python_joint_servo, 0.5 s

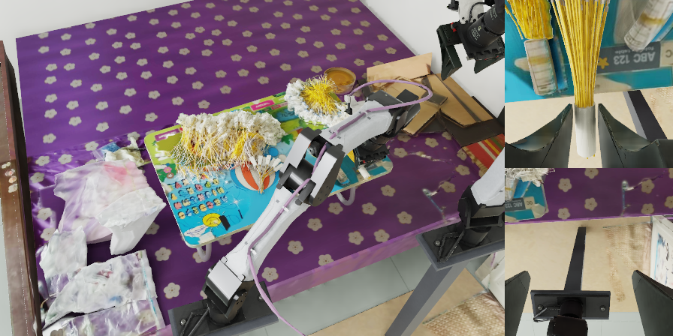R joints -11 86 110 -88 -6 -10, 274 -354 302, 43 2 -90, 0 -100 -2, 87. L joints -65 144 136 -72 -23 -62, 254 -136 63, 43 2 -90, -1 -100 -2, 20. Camera -376 360 977, 60 -19 -78, -30 -95 0
right.servo_j([-0.200, 1.507, 1.918, -1.541, -0.107, -0.176])
right.gripper.move(0.087)
left.servo_j([-1.132, 2.505, 2.370, -1.249, -0.406, -1.080])
left.gripper.move(0.020)

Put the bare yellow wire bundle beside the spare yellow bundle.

left.servo_j([-1.137, 2.529, 2.434, -1.269, -0.473, -1.119])
left.gripper.move(0.000)
